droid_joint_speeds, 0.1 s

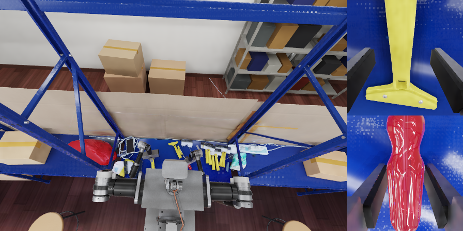R joints 98 -99 -109 -103 -7 115 -11, 272 -149 19, -1 -1 -100, 48 -88 0, 26. L joints 72 88 110 107 -10 -123 -37, 302 203 57, 0 1 -100, -23 97 1, 43. Camera -87 15 1464, 53 0 -85, 4 -100 2

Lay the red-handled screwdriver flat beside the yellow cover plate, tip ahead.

[0.00, 0.00, 0.00, 0.00, 0.00, 0.00, 0.00, 0.74, 0.00, 0.00, 0.00, 0.00, 0.00, 0.00, 0.00, 0.48]
